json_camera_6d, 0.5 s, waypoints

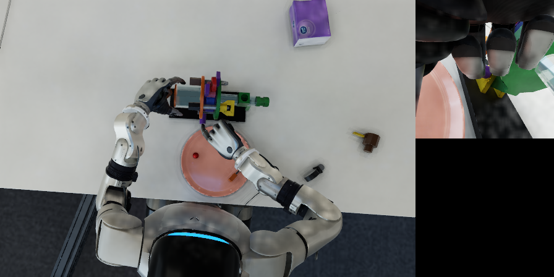R 41 -16 878, 16 -36 92, 85 52 5, 84, tips -25 -41 123, -24 -153 117, -1 -82 78, 13 -84 74, 29 -88 66. L -72 -102 825, 82 12 56, 7 -99 10, 65, tips 14 48 136, 13 131 135, 20 80 83, 32 82 74, 44 86 63. Camera 899, 0 -12 -99
{"right": {"position": [0.041, -0.016, 0.878], "rotation": [0.495, -0.777, -0.388, 0.854, 0.519, 0.051], "gripper": 0.084, "thumb": [-0.025, -0.041, 0.123], "index": [-0.024, -0.153, 0.117], "middle": [-0.001, -0.082, 0.078], "ring": [0.013, -0.084, 0.074], "little": [0.029, -0.088, 0.066]}, "left": {"position": [-0.072, -0.102, 0.825], "rotation": [-0.566, 0.047, 0.823, 0.069, -0.992, 0.103], "gripper": 0.065, "thumb": [0.014, 0.048, 0.136], "index": [0.013, 0.131, 0.135], "middle": [0.020, 0.080, 0.083], "ring": [0.032, 0.082, 0.074], "little": [0.044, 0.086, 0.063]}}

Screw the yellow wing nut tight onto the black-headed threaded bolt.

{"right": {"position": [0.038, 0.005, 0.871], "rotation": [0.489, -0.780, -0.391, 0.857, 0.513, 0.048], "gripper": 0.086, "thumb": [-0.025, -0.041, 0.123], "index": [-0.024, -0.152, 0.118], "middle": [-0.001, -0.082, 0.078], "ring": [0.013, -0.084, 0.073], "little": [0.029, -0.088, 0.066]}, "left": {"position": [-0.095, -0.111, 0.797], "rotation": [-0.586, 0.025, 0.810, 0.040, -0.997, 0.060], "gripper": 0.068, "thumb": [0.014, 0.049, 0.136], "index": [0.013, 0.130, 0.135], "middle": [0.020, 0.080, 0.082], "ring": [0.032, 0.082, 0.074], "little": [0.044, 0.086, 0.063]}}
